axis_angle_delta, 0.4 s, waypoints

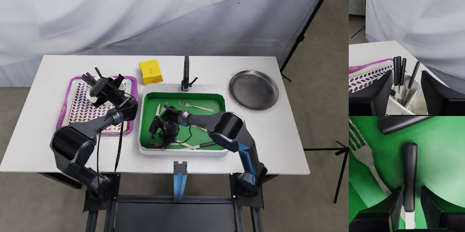R 219 11 21, 0 -2 -100, 91 -40 1, 26. L 382 305 242, 72 65 -24, 70 -66 27, 42. Camera -170 3 974, 47 -1 -88, -2 -100 0

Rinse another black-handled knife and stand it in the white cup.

right position: 0.1 0.0 0.1; rotation: 0.54 0.45 -0.71 0.3; gripper: 0.0
left position: -0.1 0.1 0.0; rotation: -0.68 0.52 0.51 0.5; gripper: 4.2
